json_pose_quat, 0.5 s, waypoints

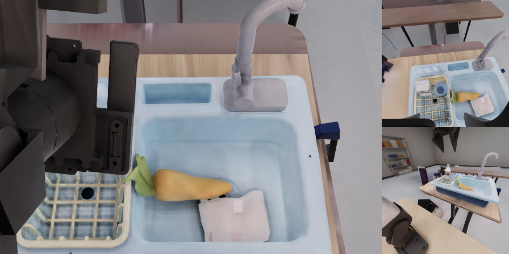R 336 -13 271, 71 -7 -70, -11 -99 -2, 74. Camera 98 -117 686, 51 0 -86, 0 -100 0
{"arm": {"position": [0.336, -0.013, 0.271], "rotation": [0.014, 0.920, -0.055, 0.389], "gripper": 0.074}}

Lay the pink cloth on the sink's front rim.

{"arm": {"position": [0.333, -0.097, 0.195], "rotation": [0.071, 0.855, -0.450, 0.249]}}
